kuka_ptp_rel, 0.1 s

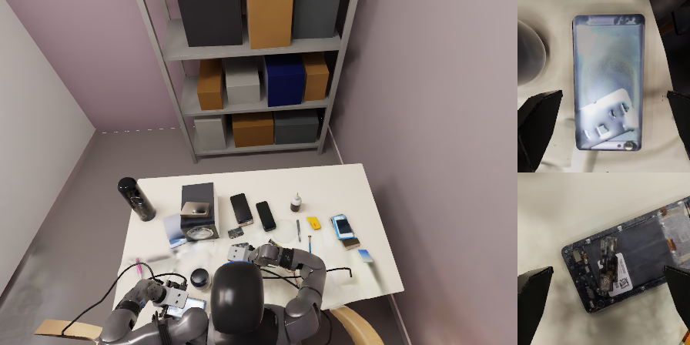R joints -65 -30 57 -12 60 69 1, 234 22 49, 11 44 -89, 96 -27 -1, 81. L joints -99 120 -127 -18 -12 -24 -53, 112 242 72, -12 -35 -93, -96 28 2, 77. Camera -107 -44 1135, 57 -1 -82, -6 -100 -3

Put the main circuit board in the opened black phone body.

R: PTP_REL {A1 0.03, A2 -0.12, A3 0.04, A4 -0.11, A5 0.01, A6 -0.04, A7 0.00}
R: GRIP(81.8)
L: GRIP(78.3)
